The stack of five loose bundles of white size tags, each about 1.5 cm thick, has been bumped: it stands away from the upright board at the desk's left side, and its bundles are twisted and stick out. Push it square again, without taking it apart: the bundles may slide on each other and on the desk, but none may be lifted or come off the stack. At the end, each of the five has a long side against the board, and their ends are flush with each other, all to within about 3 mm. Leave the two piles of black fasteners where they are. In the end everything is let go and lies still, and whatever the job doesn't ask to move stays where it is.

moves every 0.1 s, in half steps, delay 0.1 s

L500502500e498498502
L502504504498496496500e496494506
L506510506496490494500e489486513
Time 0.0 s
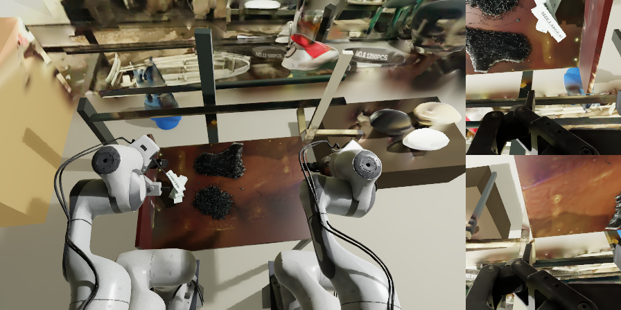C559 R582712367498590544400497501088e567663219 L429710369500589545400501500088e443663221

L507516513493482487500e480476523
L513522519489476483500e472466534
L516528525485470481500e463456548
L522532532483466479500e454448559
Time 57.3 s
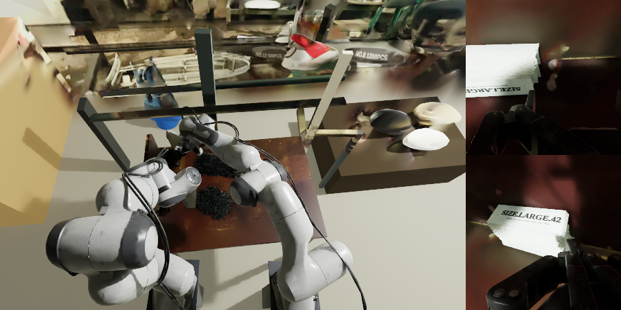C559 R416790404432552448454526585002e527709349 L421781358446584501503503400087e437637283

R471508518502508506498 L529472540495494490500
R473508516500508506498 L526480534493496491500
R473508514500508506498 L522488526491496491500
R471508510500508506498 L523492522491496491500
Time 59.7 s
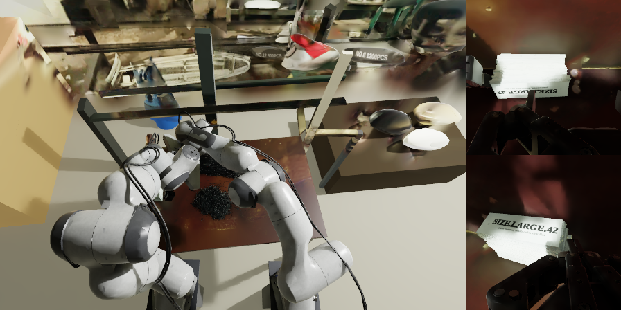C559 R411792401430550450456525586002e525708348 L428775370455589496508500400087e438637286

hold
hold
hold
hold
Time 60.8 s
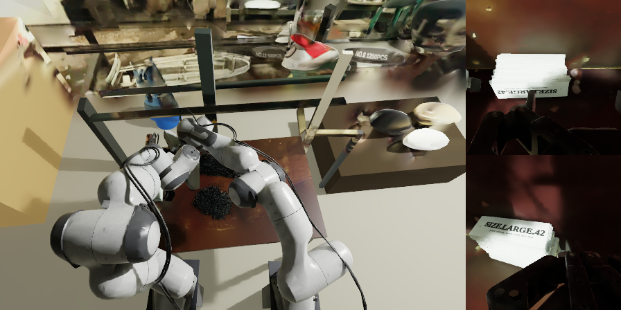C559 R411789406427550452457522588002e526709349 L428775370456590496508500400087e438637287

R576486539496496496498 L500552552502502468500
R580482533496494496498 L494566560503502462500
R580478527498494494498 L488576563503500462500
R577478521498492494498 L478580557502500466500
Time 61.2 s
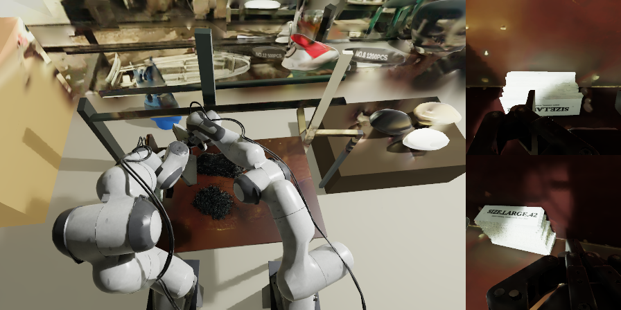C559 R421786414426549453458523588002e531709351 L429780376472596498509500400087e438638292

R575478515498492494498 L471580550502502470500
R554488504498492494498 L465578542504502474500
R536496494498492494498 L464572536503502478500
R521504485500492494498 L468556526503502488500
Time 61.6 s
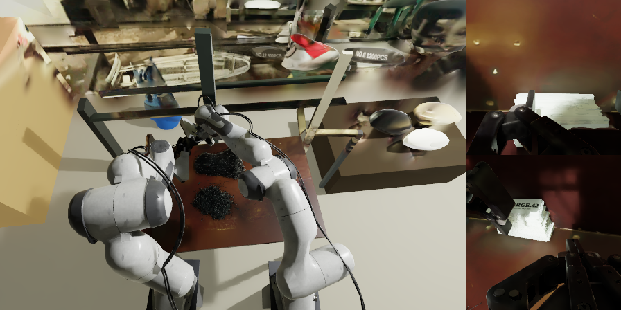C559 R429782419426548453459523588002e535706353 L428789382491600498509499400087e442640304

R515506483500492494498 L473538518
R513506485500492494498 L477524514
R513506489500492494498 L475516512
R511504491500494496498 L469514508
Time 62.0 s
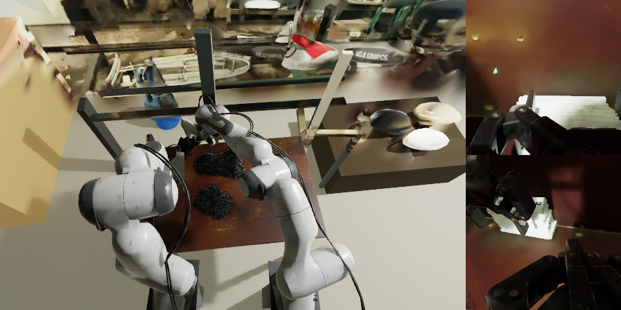C559 R430783418427549452458523588002e535705353 L424794383495600498509499400087e444642310

R506502494 L468512504
R504502498 L468512502
L476512504
L478512505
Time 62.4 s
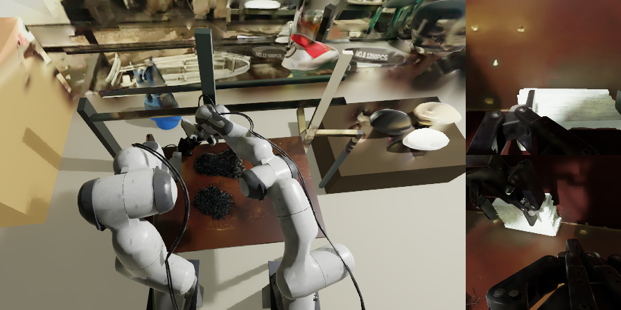C559 R432783417429550450456524587002e535705353 L421794383495600498509499400087e443642311

L478512503
L474512502
L472512500
L476512502
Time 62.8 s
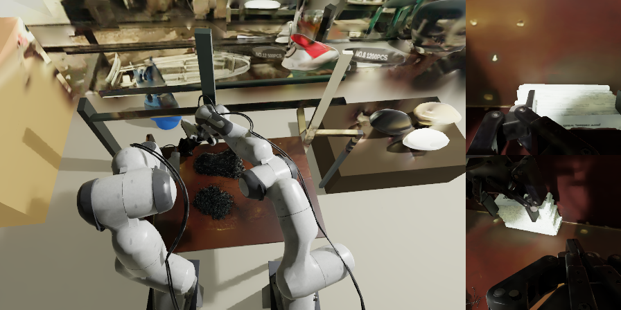C559 R432783417429550450456524587002e535705353 L419794383496600499509499400087e443642311

L480512503
L482512503
L482512503
L482512503
L482512503
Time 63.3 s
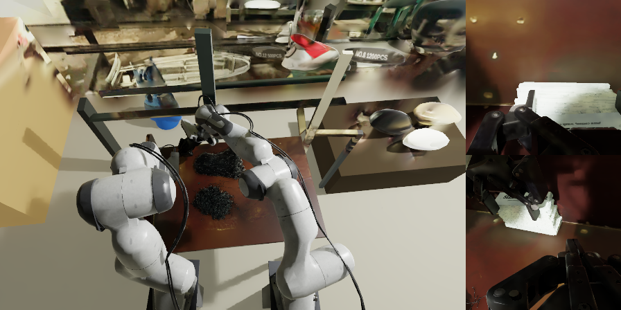C559 R432783417429550450456524587002e535705353 L419794383496600499509499400087e442642311

L482512503
L482510501
L482508501
L482508499
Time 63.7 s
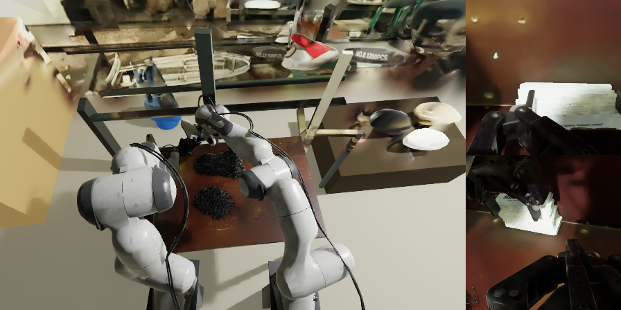C559 R432783417429550450456524587002e535705353 L419794384496600499509500400087e442643311

L482508499
L482508499
L484508499
L484508499
L484508499
L484508499
L484508499
L506504502
L530500504
L542480499499502512500
L553460494499502522500
L546450467498502530500
L536446438498500534500
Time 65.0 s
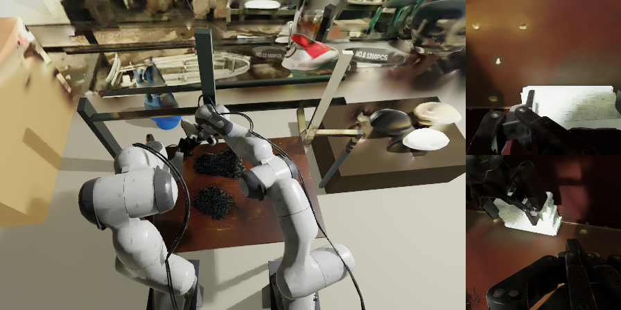C559 R432783417429550450456524587002e535705353 L422793384488599499506500400087e443642310

L518450411500500534500
L505456394502500534500
L500460388504500534500
L500462388504500534500
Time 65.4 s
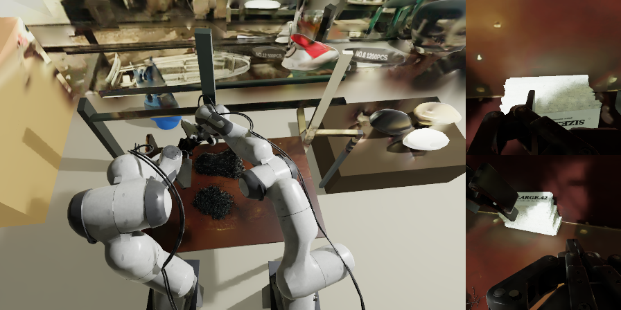C559 R432783417429550450456524587002e535705353 L422789375469595498503498400087e441639301

L501462392504502536500
L499462396505504538500
L488472405507504539500
L480480414508504537500
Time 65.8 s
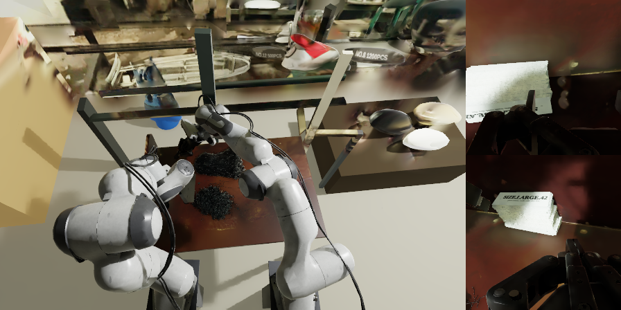C559 R432783417429550450456524587002e535705353 L421787360453588497500496400087e438637291

L474498438508502527500
L469512460509500517500
L465522480509498511500
L465526490508498507500
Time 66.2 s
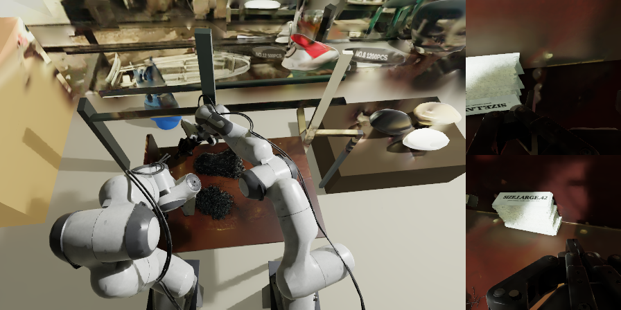C559 R432783417429550450456524587002e535705353 L418788351443582498498497400087e438637288

L474526496508498503500
L482522499506498502500
L488516503506498502500
L491510511508498503500
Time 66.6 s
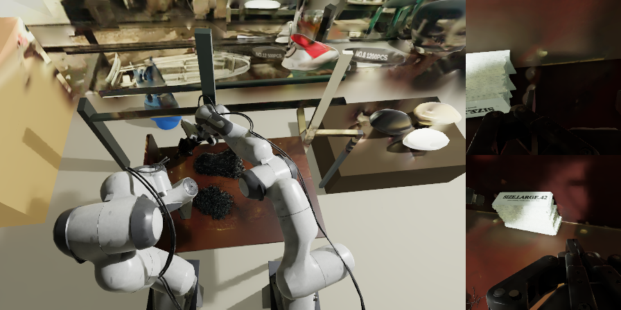C559 R432783417429550450456524587002e535705353 L414791349442581498499497400087e438638291

L491506517508498503500
L488504523508498503500
L488504525508498503500
L489504521508500503500
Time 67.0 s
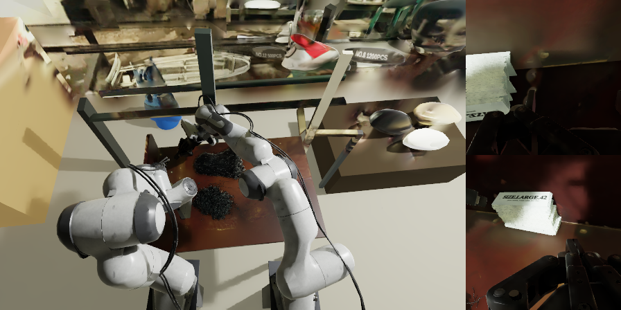C559 R432783417429550450456524587002e535705353 L414792350442581498499497400087e439638294

L491502519508500503500
L493502518508500503500
L495500520508498503500
L495500520508498503500
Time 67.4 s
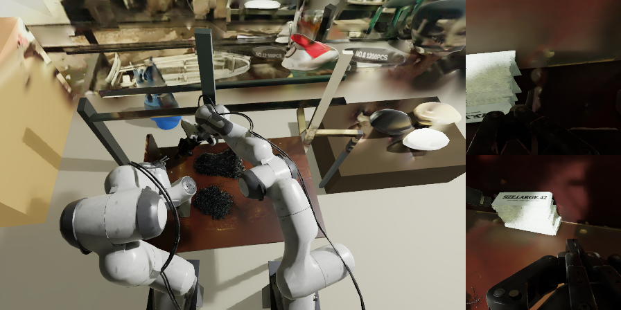C559 R432783417429550450456524587002e535705353 L413793351442581498498497400087e440638296

L497500520508498503500
L497500520508498503500
L497498516508498501500
L497498512508498501500
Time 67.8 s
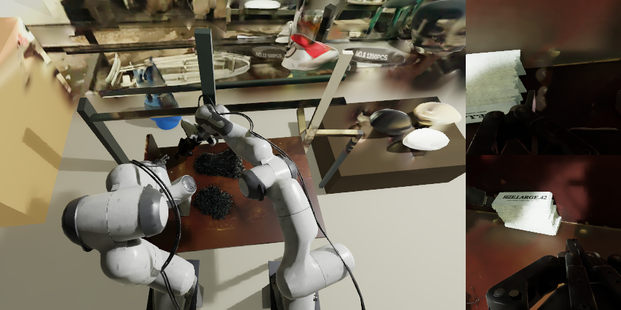C559 R432783417429550450456524587002e535705353 L412793353442581498498497400087e440638298

L497498510506498502500
L497498508506498502500
L497498508506498502500
L499498508506498502500
L499498508506498502500
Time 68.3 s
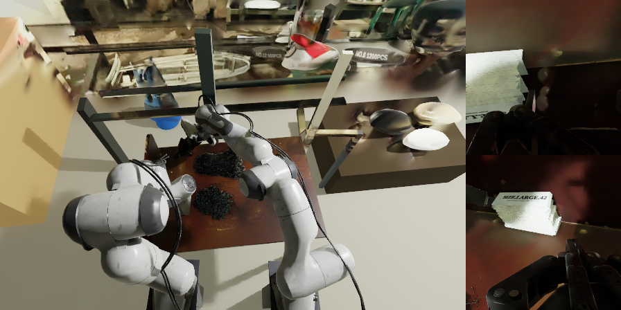C559 R432783417429550450456524587002e535705353 L412793354442581499499498400087e440639298

L500498506
L500498504
hold
hold
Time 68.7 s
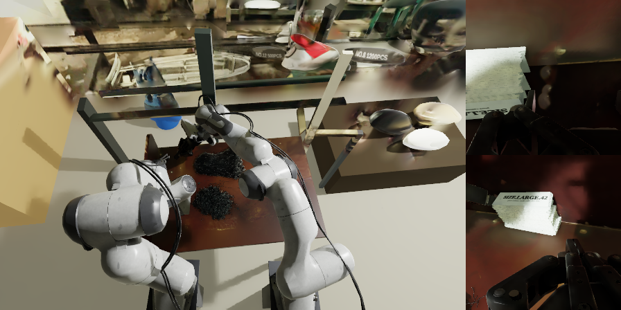C559 R432783417429550450456524587002e535705353 L412793354441581500500500400087e440639298

hold
L513494485
L522490467
L544482471
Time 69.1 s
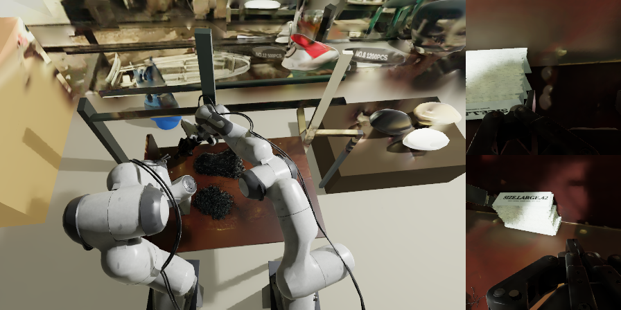C559 R432783417429550450456524587002e535705353 L413793354441581500499500400087e441639298

L563470480
L574468507501498492500
L572470527501498484500
L549482551500496472500
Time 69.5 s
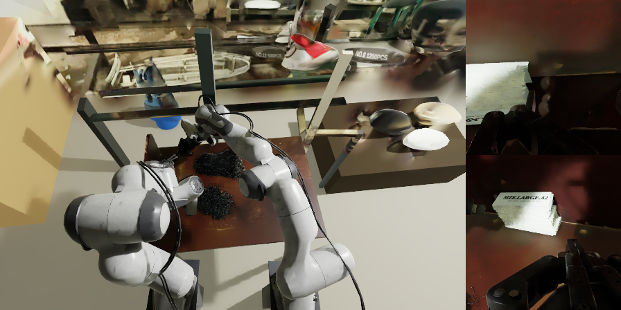C559 R432783417429550450456524587002e535705353 L421792355442582501500501400087e441638296

L531496568499492462500
L519506581497492454500
L506516587497490452500
L500524590497492454500
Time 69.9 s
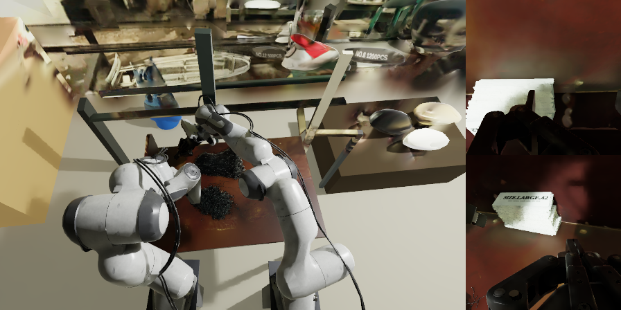C559 R432783417429550450456524587002e535705353 L428791365458591501503502400087e441638297

L496530592499492456500
L486538583499496460500
L475544572501500462500
L468544556500502470500
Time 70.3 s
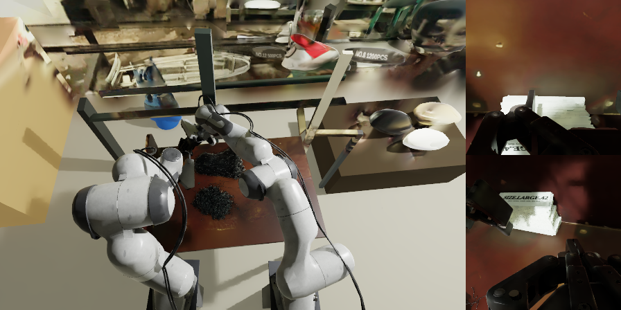C559 R432783417429550450456524587002e535705353 L429794378481598499509501400087e443641306

L465542544502504474500
L470530528501504484500
L475518516501504490500
L477508508502502494500
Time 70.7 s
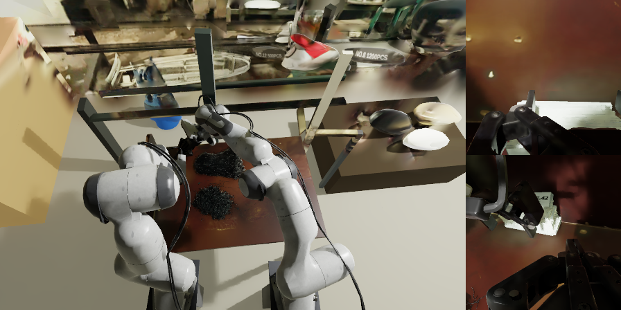C559 R432783417429550450456524587002e535705353 L424799383492600499509499400087e444644315

L478504505
L478502501
L478500499
L480500499
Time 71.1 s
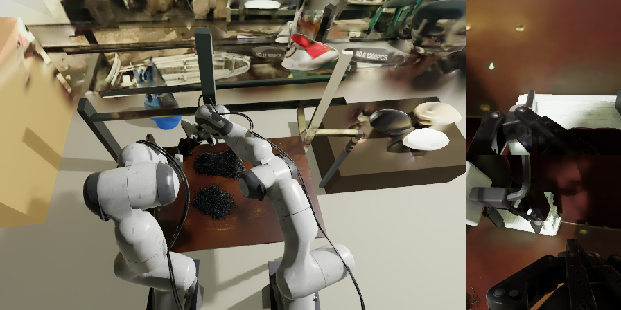C559 R432783417429550450456524587002e535705353 L420800384493600499509500400087e443645317

L482500499
L482500499
L480500497
L480500497
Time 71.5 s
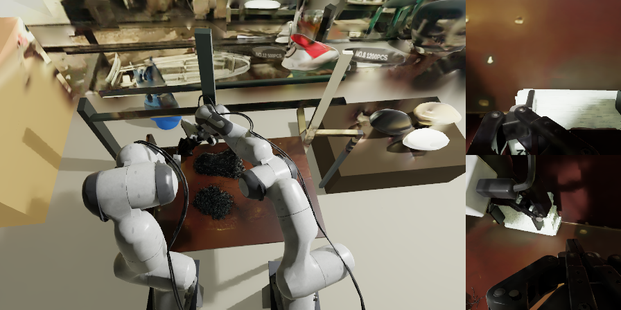C559 R432783417429550450456524587002e535705353 L419800384493600499509500400087e442645317

L480500497
L480500497
L480500497
L480498497
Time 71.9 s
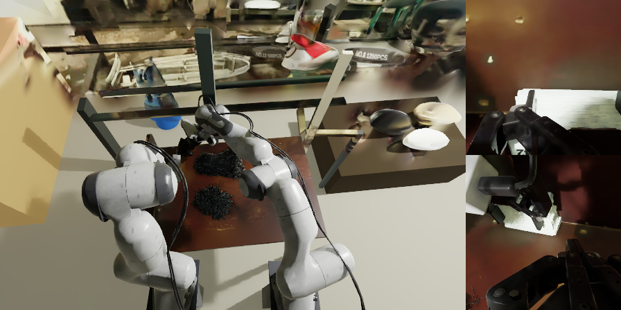C559 R432783417429550450456524587002e535705353 L419800384494600499509500400087e442645317

L480498497
L480498497
L480498497
L480498497
L480498497
L480498497
L480498497
L480498497
R500500500500500500540 L506498500
R500500500500500500540 L532496504
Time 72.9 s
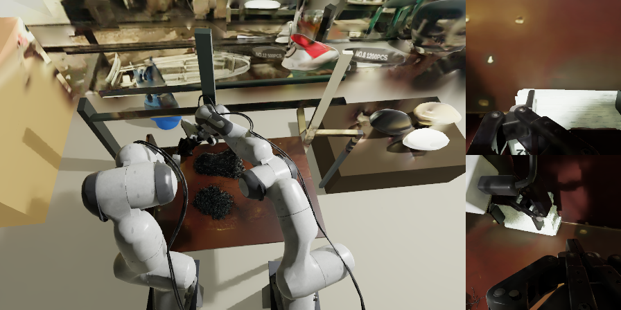C559 R432783417429550450456524587003e535705353 L419800384494600499509500400087e442645317

R506494502500500500540 L546484507499502508500
R512490505500500500540 L556470508499502516500
R517484509500500500540 L548444507498502528500
R523480512500500500540 L532418502498500534500
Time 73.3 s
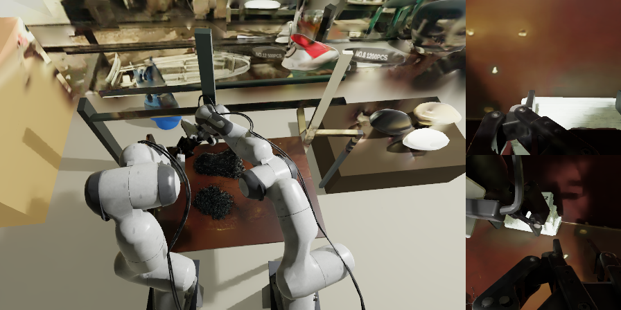C559 R432783417429550450456524587035e535705353 L423799385488599499508500400087e444645316

R525476510500500500540 L514402499498498536500
R526476506498498500540 L504400498498496532500
R524476502498498500531 L498410494498496526500
R520478497498496498522 L499436492499496518500
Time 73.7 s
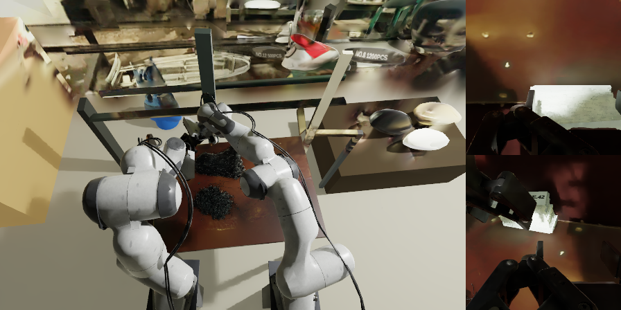C559 R434782419428550452457523587069e536705353 L426789387471596498507500400087e446642309

R518480495498496498514 L497448488499498516500
R518482495498496498505 L497456488499498514500
R518482495 L499458490499498514500
R520484495 L501460492499500514500
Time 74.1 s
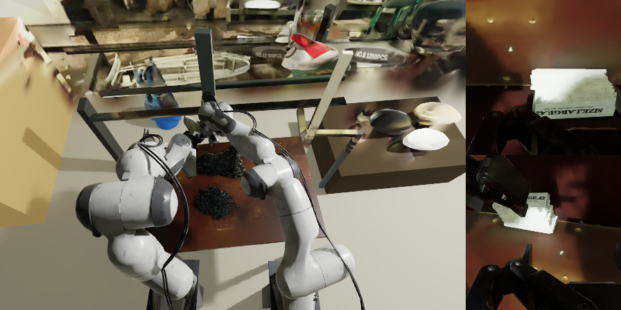C559 R435780420428550451457523587088e537705353 L425783387463593497508500400087e444640305

R520484495 L503460492499500512500
R520484495 L505462492499500512500
R520484495 L505462492499500512500
R520484495 L505462492499500512500
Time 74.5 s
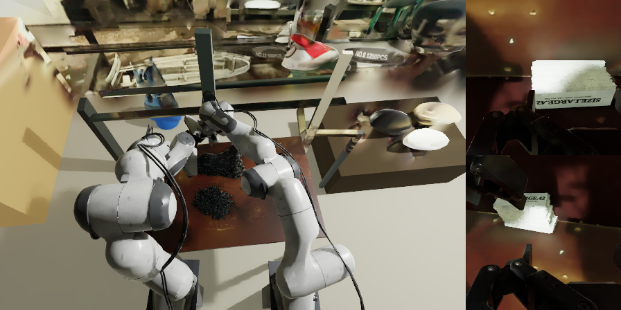C559 R435780420428549451457523587088e537704354 L425779387458591497508500400087e444640303

R518486493 L505468492499500508500
R517488493 L505474492
R517488493 L503480490
R517488491 L503482490
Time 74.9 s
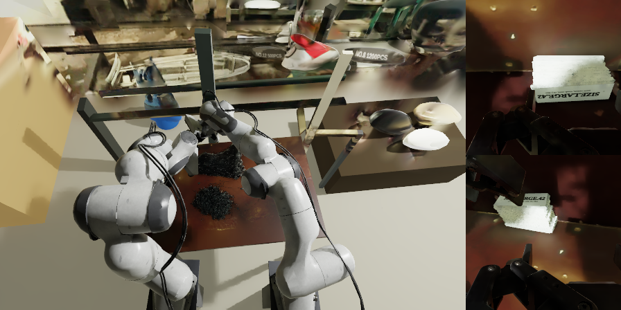C559 R436779421428549451457523587088e538704354 L425777387456590496508500400087e444639302

R515490493 L503484490
R512496495 L505484490
R510502495 L505490492
R506506494 L505496492
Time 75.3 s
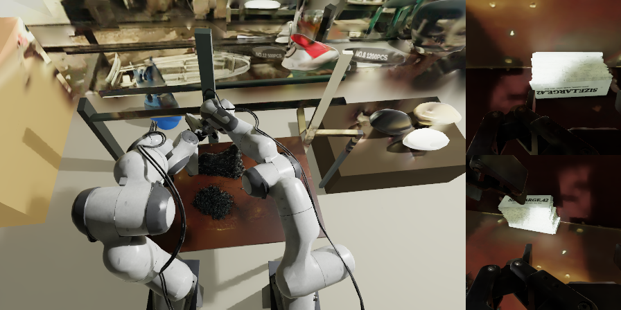C559 R437777420429549450456524587088e538703354 L425775387455589496508500400087e444639301

R502506494 L503502492
R500504496 L500504494
L500504496
hold
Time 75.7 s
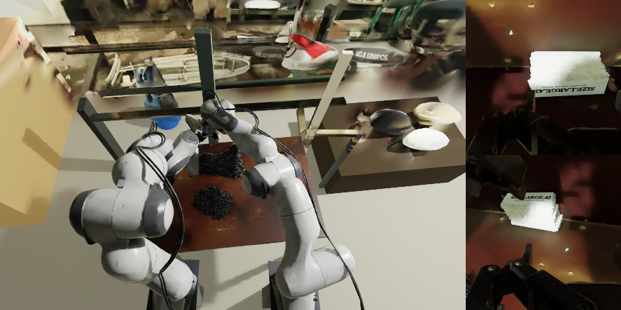C559 R438778420429550450456525586088e538703354 L425775386455589496508500400087e443639299

hold
hold
hold
hold
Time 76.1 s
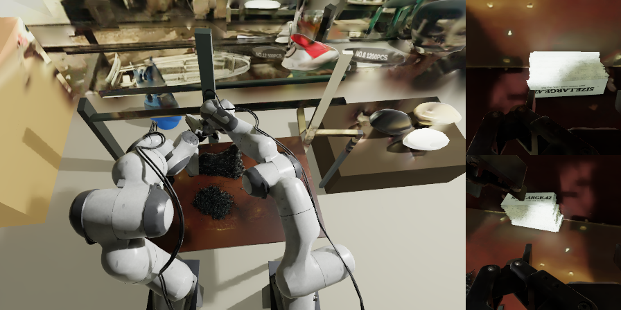C559 R438778419430550450456525586088e538702354 L425775386455589496508500400087e443639299

hold
hold
hold
hold
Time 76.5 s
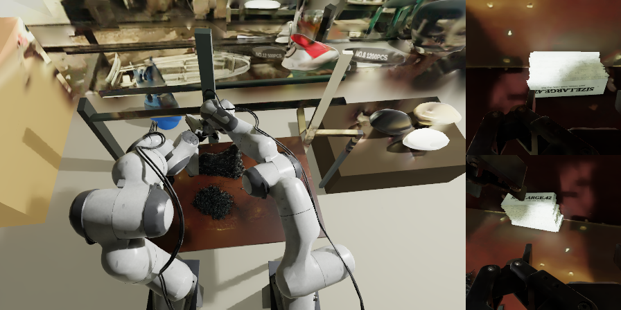C559 R438778419430550450456525586088e538702354 L425775386455589496508500400087e443639299

hold
hold
hold
hold
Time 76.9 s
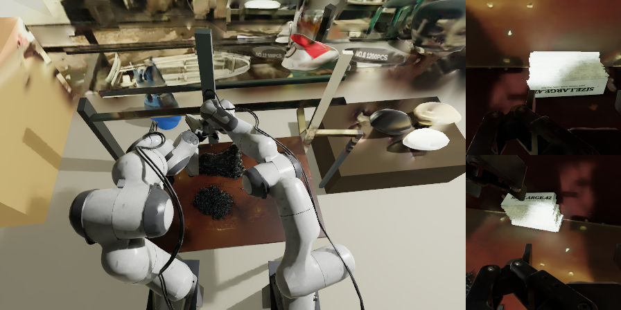C559 R438778419430550450456525586088e538702354 L425775386455589496508500400087e443639299

done
